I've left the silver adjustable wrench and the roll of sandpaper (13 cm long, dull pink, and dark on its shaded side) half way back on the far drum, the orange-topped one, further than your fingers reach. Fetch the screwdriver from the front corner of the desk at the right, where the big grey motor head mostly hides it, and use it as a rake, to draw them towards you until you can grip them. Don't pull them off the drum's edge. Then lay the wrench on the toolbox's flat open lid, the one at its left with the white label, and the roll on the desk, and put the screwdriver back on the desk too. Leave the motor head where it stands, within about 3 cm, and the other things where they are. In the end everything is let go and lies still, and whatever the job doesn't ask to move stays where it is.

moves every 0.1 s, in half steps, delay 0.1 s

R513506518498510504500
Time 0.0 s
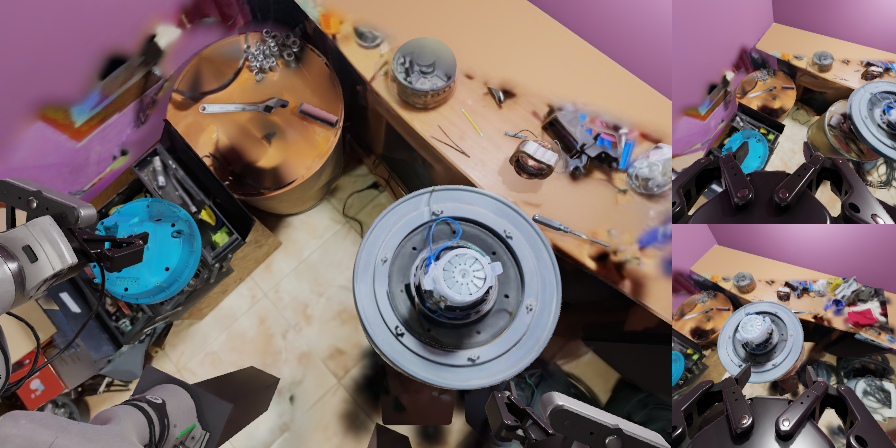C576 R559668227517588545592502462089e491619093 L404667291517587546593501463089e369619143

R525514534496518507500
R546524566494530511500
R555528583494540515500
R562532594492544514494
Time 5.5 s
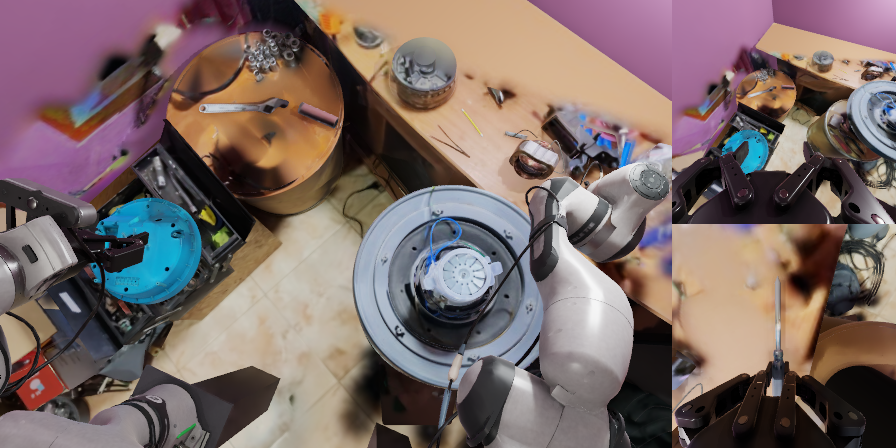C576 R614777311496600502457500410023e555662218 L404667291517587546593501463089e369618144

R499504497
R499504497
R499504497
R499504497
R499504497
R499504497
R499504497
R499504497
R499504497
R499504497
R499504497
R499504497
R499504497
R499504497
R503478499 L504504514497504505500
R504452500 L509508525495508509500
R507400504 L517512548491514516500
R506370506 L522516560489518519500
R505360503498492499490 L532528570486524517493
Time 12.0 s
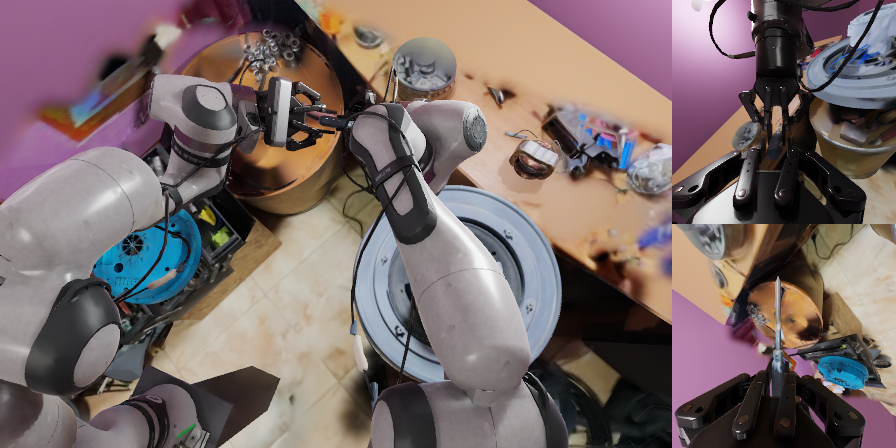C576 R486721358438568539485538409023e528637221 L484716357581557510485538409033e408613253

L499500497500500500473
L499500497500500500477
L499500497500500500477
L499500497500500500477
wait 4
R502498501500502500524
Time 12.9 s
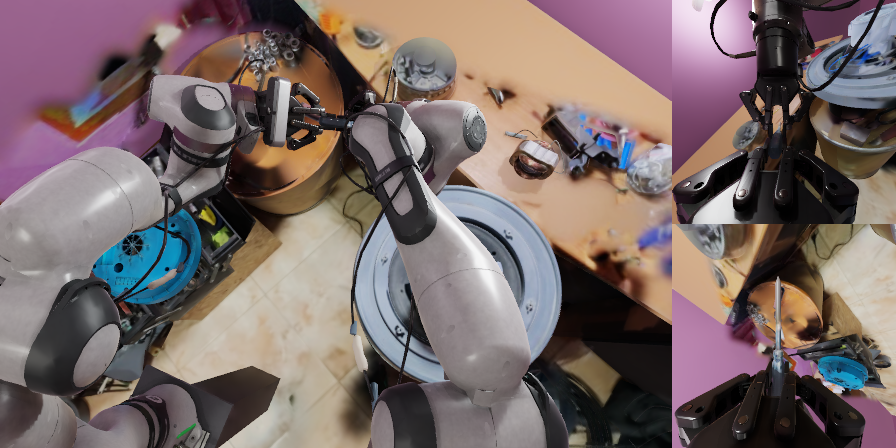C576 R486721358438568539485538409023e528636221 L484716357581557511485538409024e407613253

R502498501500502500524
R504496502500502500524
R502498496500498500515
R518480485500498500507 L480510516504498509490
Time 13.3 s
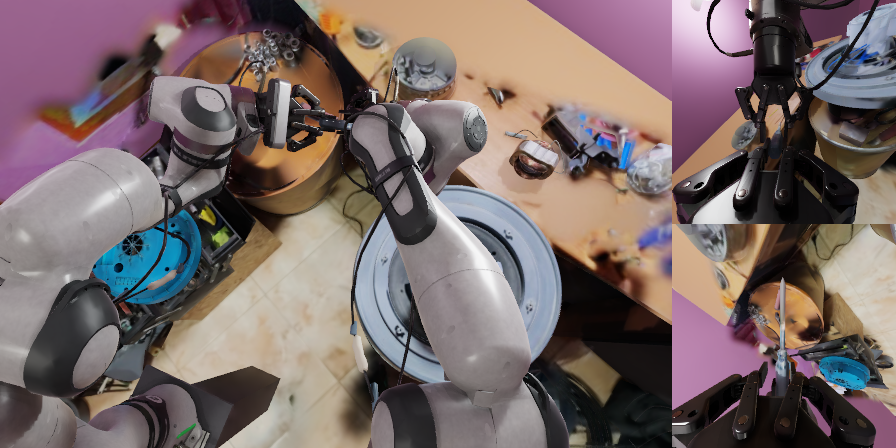C576 R487720359438568539484538409044e528635220 L484716356581557510485538409024e408613253

R535460474 L461524524506498517490
R548444463 L435550544511494529490
R545446461 L422566558514492537490
R532466472 L436580579515492543490
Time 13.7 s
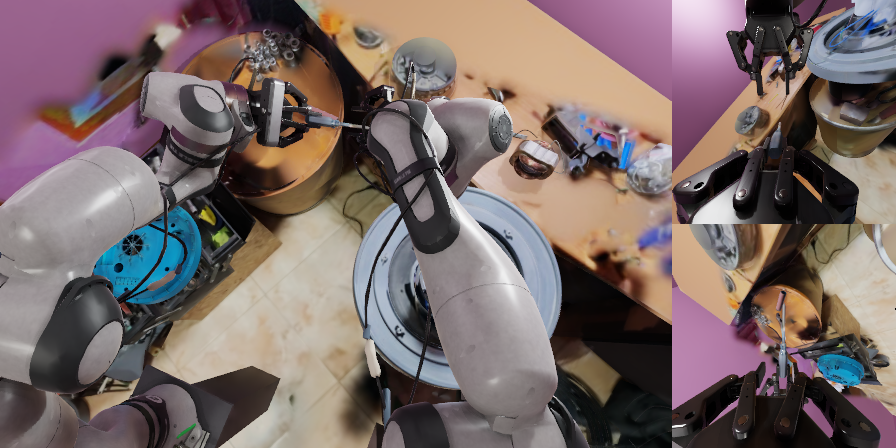C576 R495711354438568539484538409048e531629216 L473723363571568517481542411024e409615254

R518478480 L458584589515492543490
R505492491 L480588603518492542490
R498498495 L490590604518492542490
R496502498 L498584606516492541490
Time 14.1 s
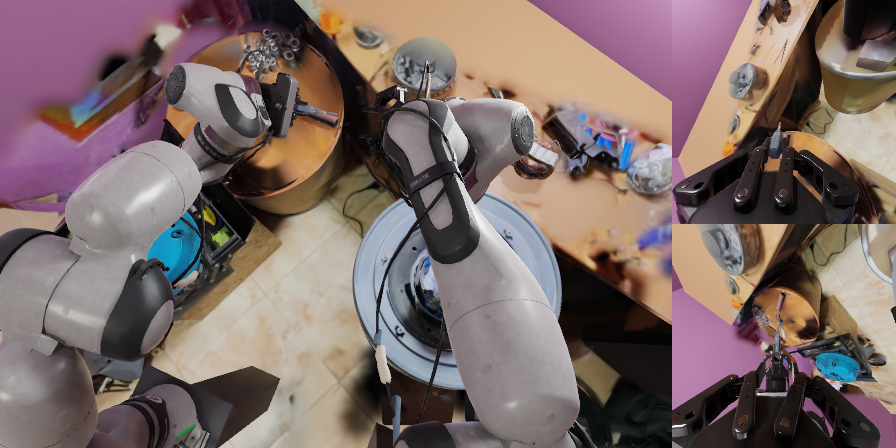C576 R499707351438568539485538409048e532625212 L464741381545584530472545416024e418629261

R496502498 L496586607516492541490
L498590590514492533490
L502594574511494526490
L507580550505498512490
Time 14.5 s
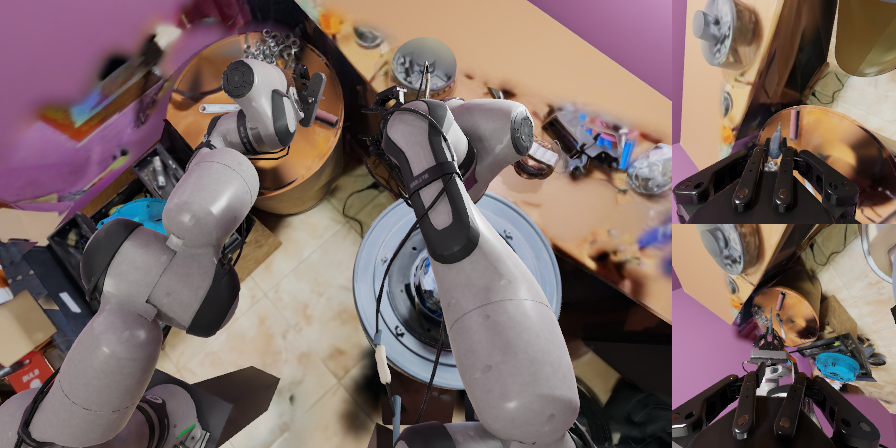C576 R499707351438568539485538409048e532625212 L463761400520589541463546419024e429654268

L509566533
L505542519
L505532512
L507514504
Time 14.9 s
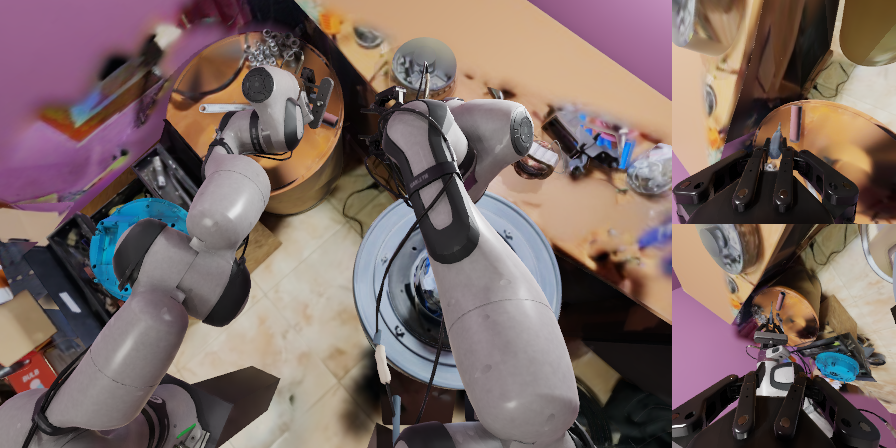C576 R499707351438568539485538409048e532625212 L464773405517589542462545419024e427672272

L504504502
hold
hold
hold
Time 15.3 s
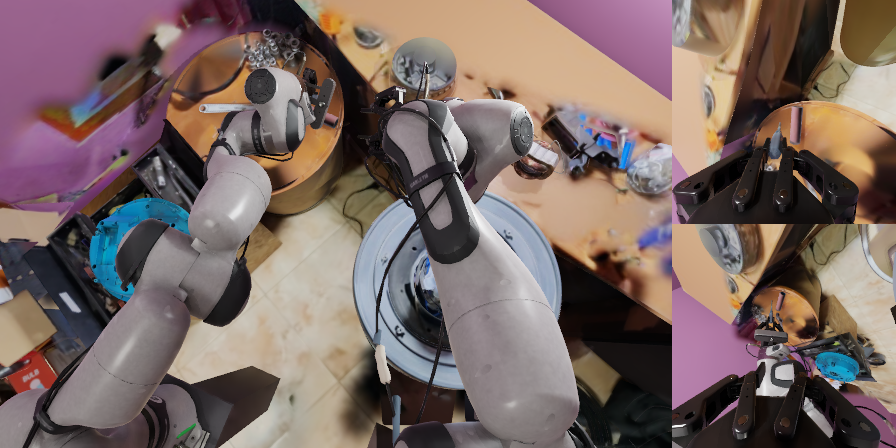C576 R499707351438568539485538409048e532625212 L465774406517589542462545419024e427674272

hold
L504520497
L508540498502502501490
L511550497
L512546500502502501490
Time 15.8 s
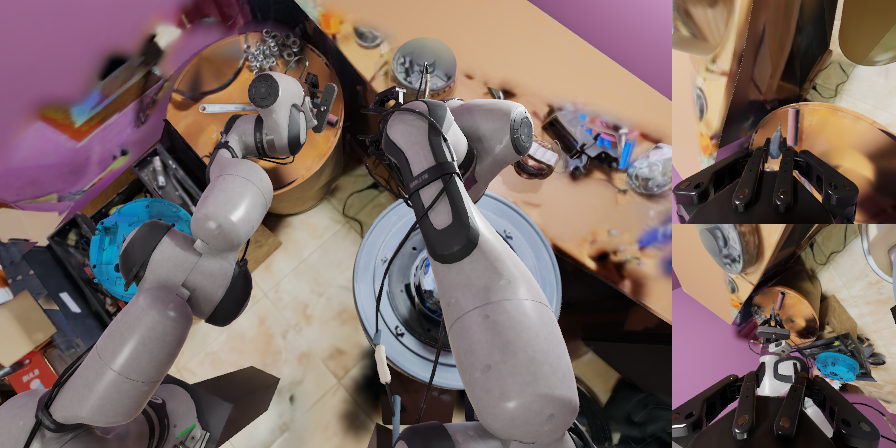C576 R499707351438568539485538409048e532625212 L466780404517589542462545419024e427677272

L500520488488502505490
L490500476477500508490
L479482468474500511490
L479484463475500512490
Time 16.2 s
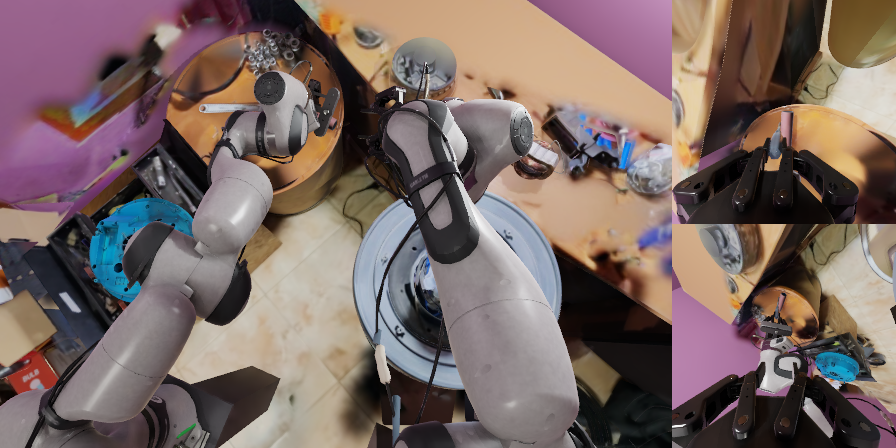C576 R499707351438568539485538409048e532625212 L465784401514594533459535416023e425681273

L476494461478500511490
L475496463478500511490
L474494465484500507490
L475494466488500505490
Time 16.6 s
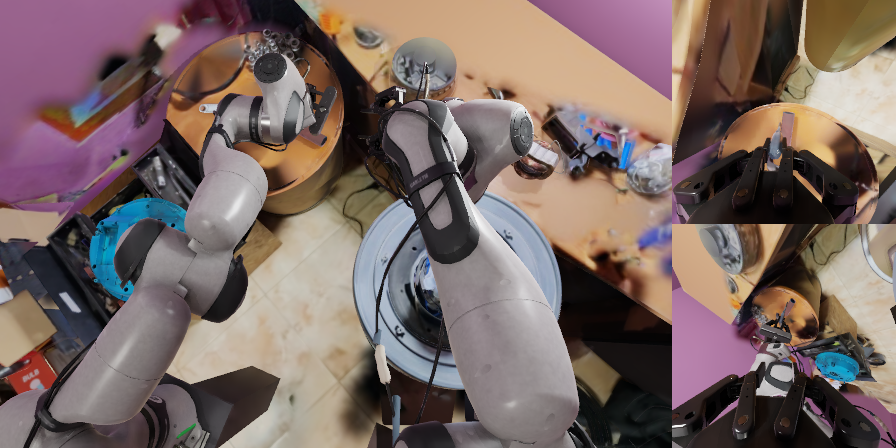C576 R499707351438568539485538409048e532625212 L460782393507598517457518412023e425676273

L476498461494500503490
L478500461
L477500462
L477500460
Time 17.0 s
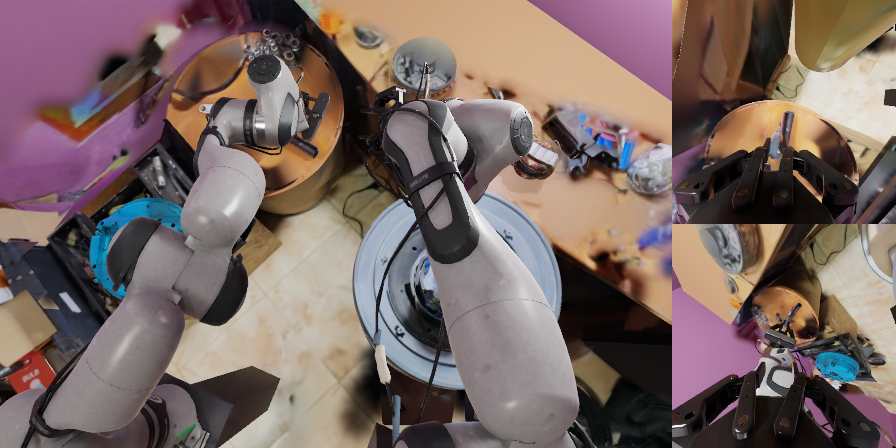C576 R499707351438568539485538409048e532625212 L455781386505599512457513411023e428667272

L476500461
L475500463
L476500464
L476500464
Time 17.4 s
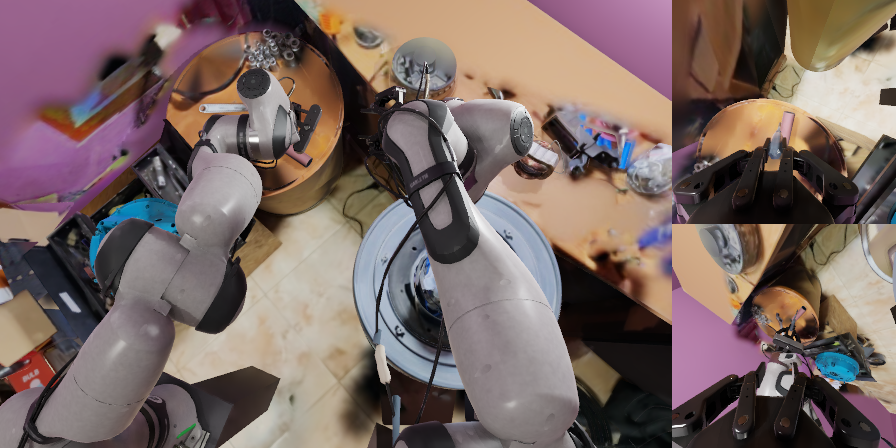C576 R499707351438568539485538409048e532625212 L450781379505599512457513411023e430657269

L481498469
L482498474
L487498482
L490500485
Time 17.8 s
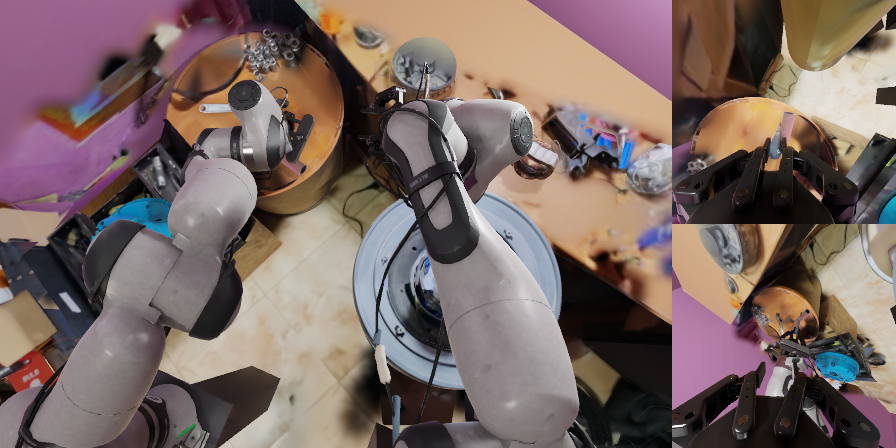C576 R499707351438568539485538409048e532625212 L446781373505599512457513411023e430651267

L499476497503494499490
L506452506505490498490
L493426526509482496490
L474422538512474495490
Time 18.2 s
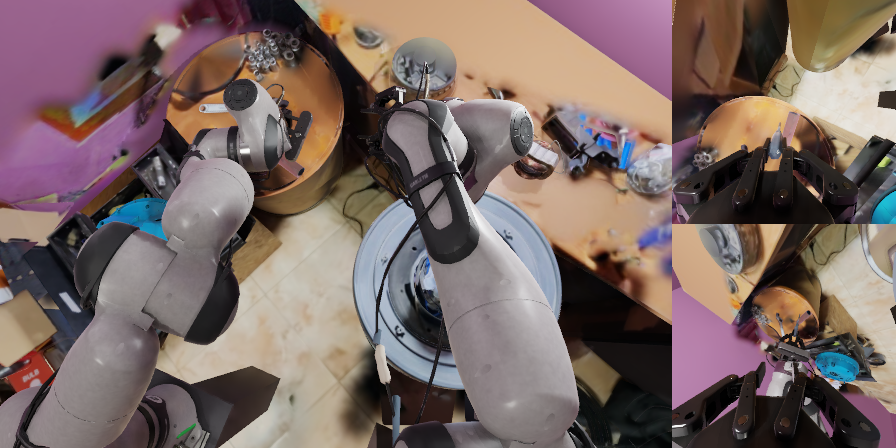C576 R499707351438568539485538409048e532625212 L446775374505599516462517409023e429647266

L436460563515474494490
L416500574513474493490
L401526585513474493490
L410520589513476493490
